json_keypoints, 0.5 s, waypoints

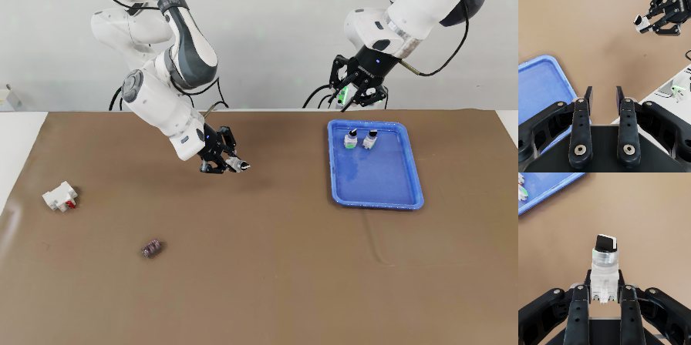R 480 -84 133, -3 55 -84, 86 -41 -30, 29. L 453 169 327, -3 -40 -92, -46 -81 37, 34. Camera 1040 -33 875, -58 2 -81, 3 100 0
{"right": {"points": [483.4, -149.9, 233.4, 458.4, -74.0, 140.5, 500.9, -94.2, 125.6]}, "left": {"points": [456.6, 216.4, 436.7, 440.3, 147.1, 336.4, 464.8, 190.5, 316.7]}}

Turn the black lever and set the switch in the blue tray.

{"right": {"points": [463.6, -145.8, 250.0, 448.6, -62.6, 164.3, 467.9, -65.8, 160.2]}, "left": {"points": [429.7, 160.1, 414.2, 419.3, 85.1, 318.6, 443.7, 115.5, 301.6]}}
